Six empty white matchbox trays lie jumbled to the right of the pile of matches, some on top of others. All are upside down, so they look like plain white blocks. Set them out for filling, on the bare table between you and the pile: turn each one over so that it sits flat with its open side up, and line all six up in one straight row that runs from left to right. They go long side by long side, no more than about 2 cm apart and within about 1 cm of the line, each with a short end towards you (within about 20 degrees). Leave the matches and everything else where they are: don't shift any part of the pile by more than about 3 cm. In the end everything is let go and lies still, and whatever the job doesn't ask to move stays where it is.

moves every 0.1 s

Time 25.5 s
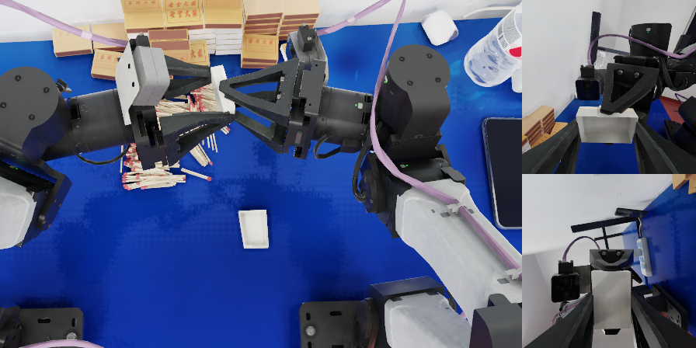C575 R506656309402508519505598483036 L508656309597500525524480405049

R500499500500500500528 L500499499500500500505
R500499500500500500517
hold
hold
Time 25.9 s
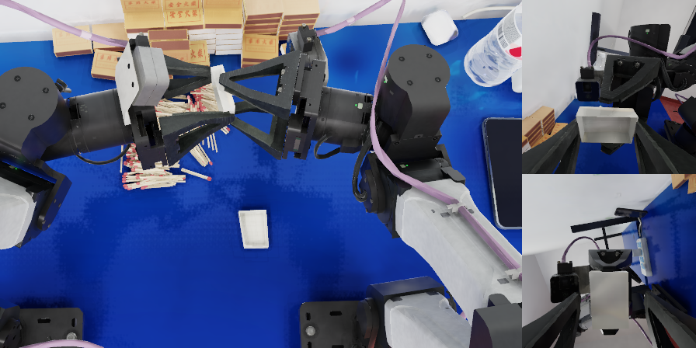C575 R506657309402508519505598483058 L508655309597499525524480405049

hold
R505502499500498500500 L494506496498501501500
R511506497499497499500 L489511493496503503500
R517510497502498497500 L484519491493502508500
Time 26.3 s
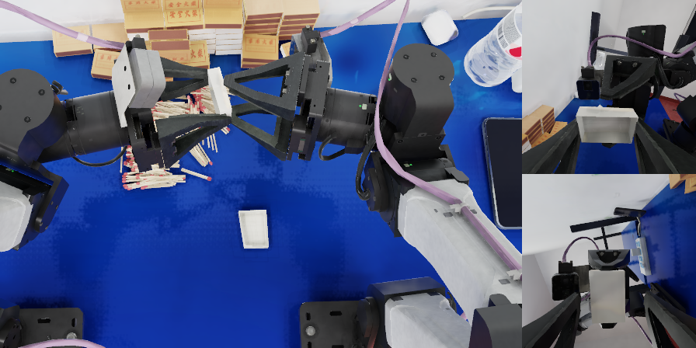C575 R508658309402509518505598482058 L506656309597500525524479405049

R520512497504498495500 L481526491490502512500
R523510496511499489500 L482527487491502521500
R525508495516500485500 L484530485492502528500
R534511488522499478500 L486535477489503539500
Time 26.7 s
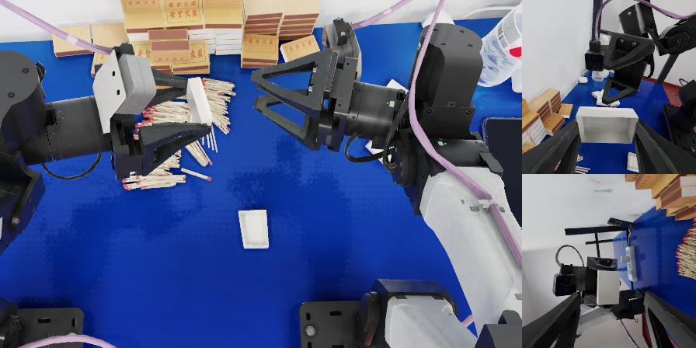C575 R517658312404516524516599496058 L501657307595516525528483406049

R541519480524497472500 L484546471484503548500
R549528478527495466500 L487557466482503554500
R557533476532492461500 L489560461483504558500
R565538477536489455500 L491559460488506557500
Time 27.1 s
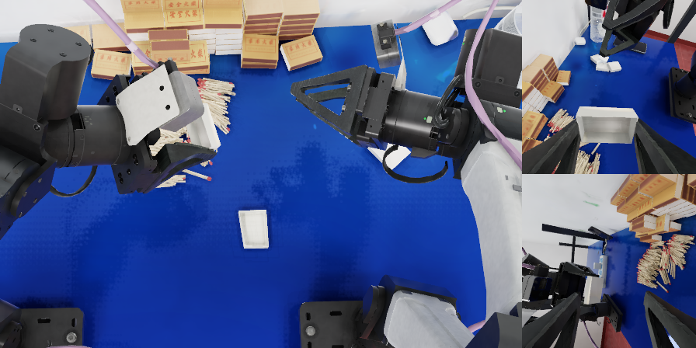C575 R530662312412533533540590518058 L503665300581555519531488406049

R571540478540486451500 L490560465492506555500
R575544478539483447500 L490563469494507553500
R575547478536482446500 L492558474497508550500
R571550479531480446500 L494553479500511547500
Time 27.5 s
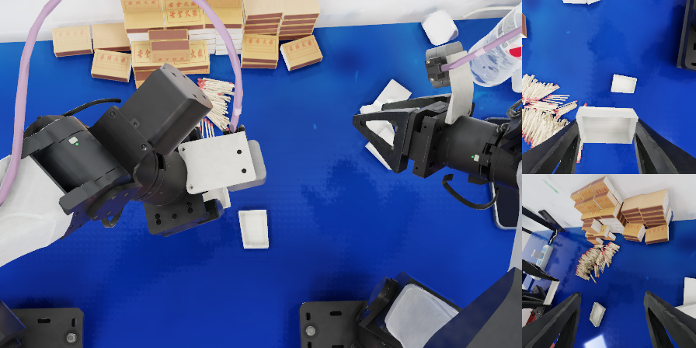C575 R553672310432556547574550546058 L506682288546588506521495402049

R563550482526480449500 L495551483501512545500
R547551485519479455500 L496546487500512539500
R541552489516481458500 L496541490500511534500
R529548494513483464500 L495531495500508525500
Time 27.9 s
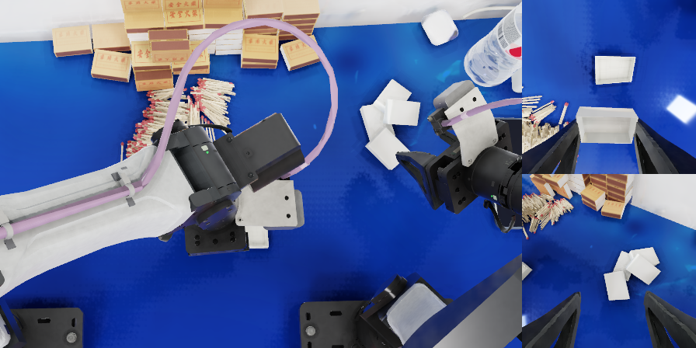C575 R569686306455572553577501564058 L509697284512599502507501400049

R520543497511485470500 L497524496500506518500
R505533496507489481500 L494520497499503512500
R496526495503492489500 L492521496498502509500
R494516495501495495500 L492516496497501507500
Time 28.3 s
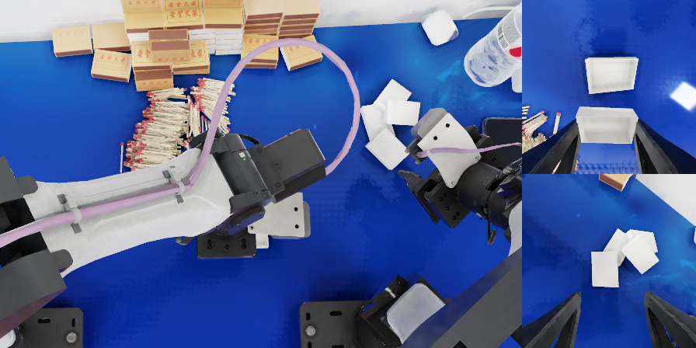C575 R572696305464576554568481571058 L510702283504600502504502400049

R494509497500497498500 L492512496497501505500
R495505497 L491509495497501505500
R494505496498499502500 L491508495497501505500
R492506494497499503500 L490508494497501506500
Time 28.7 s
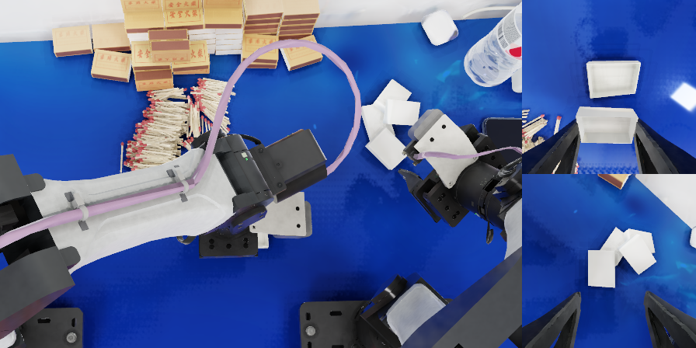C575 R572696306466576555566477572058 L511703284504600502504502400049

R492506494497499504500 L489508494497501506500
R492506494497500504500 L490507495497501505500
R494504495497500503500 L491505495498501504500
R495502496498500503500 L494502496498500503500
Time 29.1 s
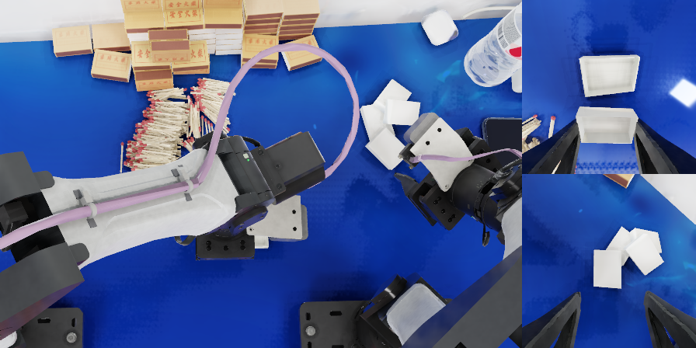C575 R571697305465576554566479572058 L509704283501600501503501400049

R497501498 L496501498
R498501499 L498500499
hold
hold
